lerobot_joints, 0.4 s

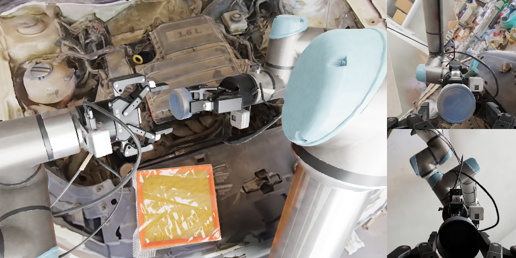R joints 84 -61 96 -5 -38 -172, 373 -79 319, -45 84 30, -67 -54 51, 61. L joints 23 -91 139 -211 -84 -124, 355 -47 328, 47 -84 -29, -58 -5 -81, 81. Camera 45 -94 761, 52 -1 -86, 0 -100 0
{"right_j1.pos": 84.0, "right_j2.pos": -61.1, "right_j3.pos": 95.5, "right_j4.pos": -5.0, "right_j5.pos": -37.7, "right_j6.pos": -171.5, "right_grip.pos": 70, "left_j1.pos": 22.5, "left_j2.pos": -91.2, "left_j3.pos": 139.3, "left_j4.pos": -211.3, "left_j5.pos": -83.7, "left_j6.pos": -123.8, "left_grip.pos": 93}

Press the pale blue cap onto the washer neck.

{"right_j1.pos": 84.0, "right_j2.pos": -61.2, "right_j3.pos": 95.5, "right_j4.pos": -5.0, "right_j5.pos": -37.7, "right_j6.pos": -171.5, "right_grip.pos": 25, "left_j1.pos": 23.1, "left_j2.pos": -86.8, "left_j3.pos": 136.6, "left_j4.pos": -213.3, "left_j5.pos": -84.2, "left_j6.pos": -123.5, "left_grip.pos": 42}
